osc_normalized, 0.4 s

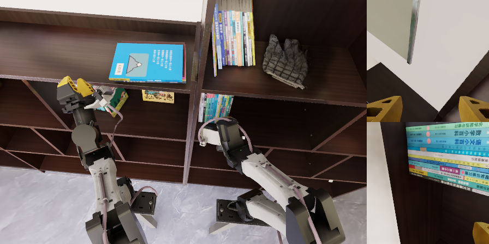R 287 -131 191, 76 0 -65, 65 2 76, 71. L 255 359 463, 79 37 49, 58 -21 -79, 44. Camera -138 11 950, 51 3 -86, 9 -100 2

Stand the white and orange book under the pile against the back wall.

[0.246, 0.047, 0.175, 0.055, -0.400, 0.148, -0.53, 0.000, 0.000, 0.000, 0.000, 0.000, 0.000, 0.06]
